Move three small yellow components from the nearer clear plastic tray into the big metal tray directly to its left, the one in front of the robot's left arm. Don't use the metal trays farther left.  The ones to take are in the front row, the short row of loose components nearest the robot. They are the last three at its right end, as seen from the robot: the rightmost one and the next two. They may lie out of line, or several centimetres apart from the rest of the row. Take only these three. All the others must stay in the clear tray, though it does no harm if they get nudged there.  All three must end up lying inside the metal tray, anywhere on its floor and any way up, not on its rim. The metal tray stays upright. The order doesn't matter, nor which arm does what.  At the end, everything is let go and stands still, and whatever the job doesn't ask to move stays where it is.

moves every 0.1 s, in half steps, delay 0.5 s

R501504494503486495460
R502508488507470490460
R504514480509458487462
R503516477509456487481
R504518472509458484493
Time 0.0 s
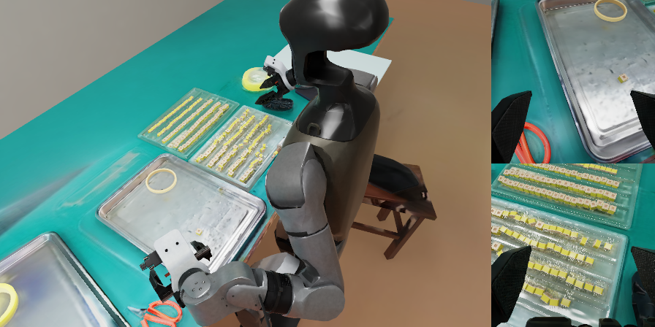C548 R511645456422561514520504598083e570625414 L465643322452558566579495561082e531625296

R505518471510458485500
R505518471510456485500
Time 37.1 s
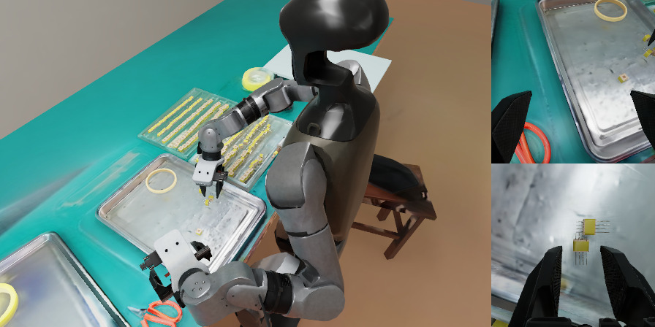C548 R478669376495592460402502517030e520610410 L465643322452558566579495561082e531625296

R504480502
R497492496
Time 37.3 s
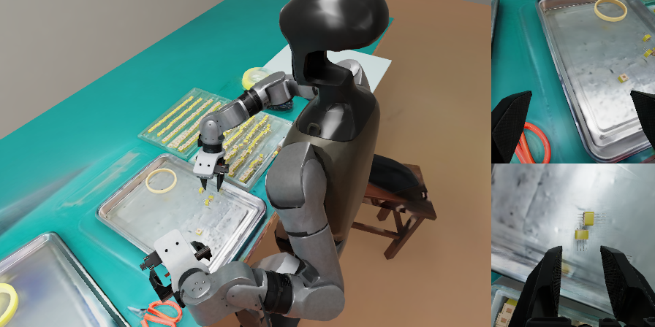C548 R480662379494592461402501518030e521606415 L465643322452558566579495561082e531625296

R496494500
R496494500
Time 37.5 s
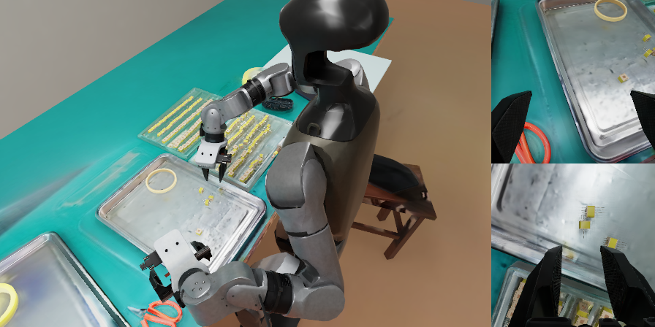C548 R481657380495592461402502517030e522604417 L465643322452558566579495561082e531625296

R496494500
R496494500
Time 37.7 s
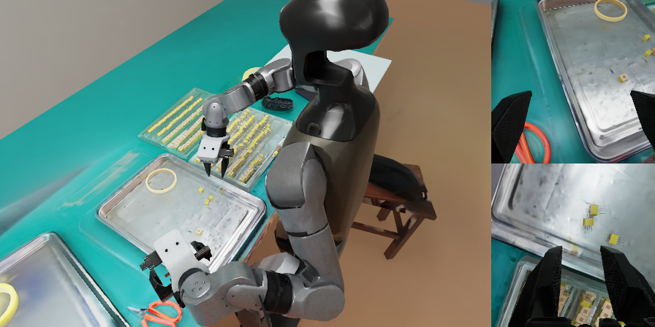C548 R482655381495592460401502517030e523603419 L465643322452558566579495561082e531625296

R496494500
R496494500
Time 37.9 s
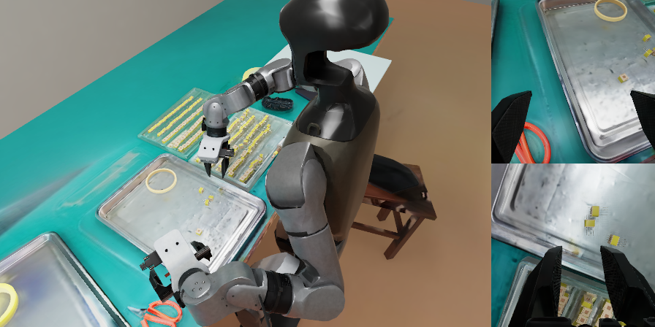C548 R482654381495592460401502517030e523603419 L465643322452558566579495561082e531625296

R496494500
R497496501
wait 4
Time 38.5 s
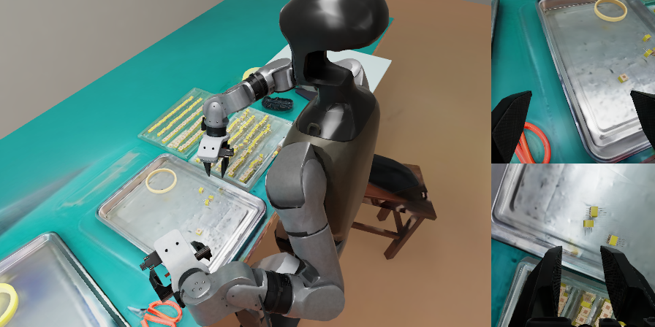C548 R482654380495591460401502517030e523602419 L465643322452558566579495561082e531625296

hold
hold
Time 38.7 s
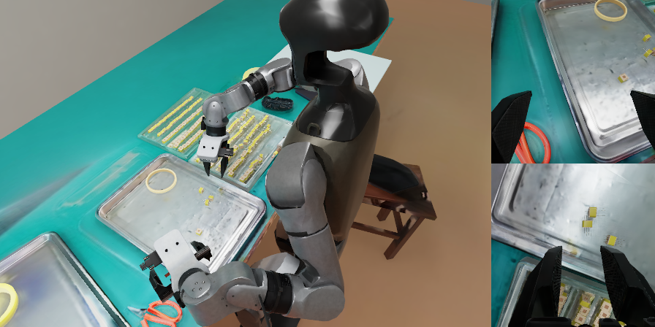C548 R482654380495591460401502517030e523602419 L465643322452558566579495561082e531625296

hold
hold
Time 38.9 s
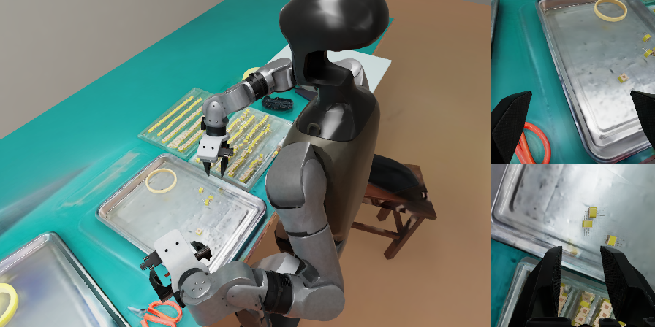C548 R482654380495591460401502517030e523602419 L465643322452558566579495561082e531625296

hold
hold
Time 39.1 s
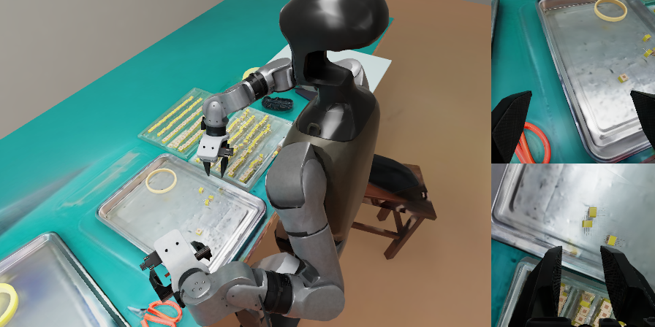C548 R482654381495591460401502517030e523602419 L465643322452558566579495561082e531625296

hold
hold
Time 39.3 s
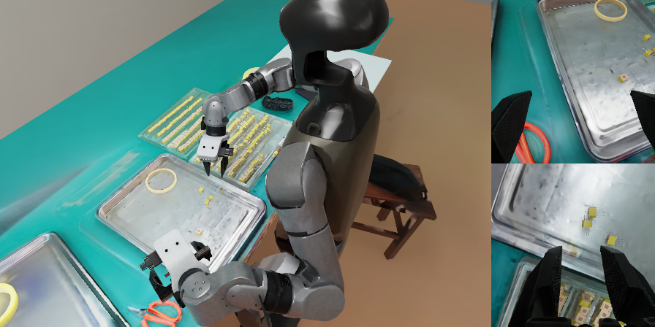C548 R482654381494591460401502517030e523602419 L465643322452558566579495561082e531625296

hold
hold
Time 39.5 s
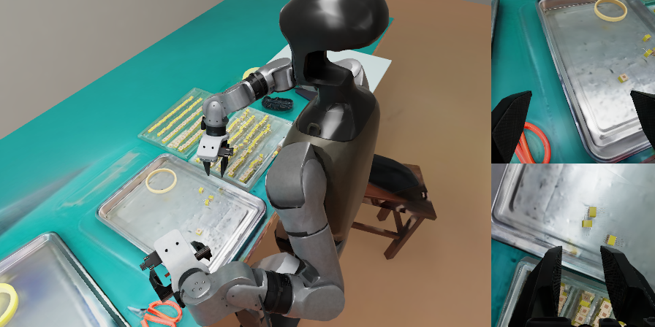C548 R482654381494591460401502517030e523602419 L465643322452558566579495561082e531625296

done
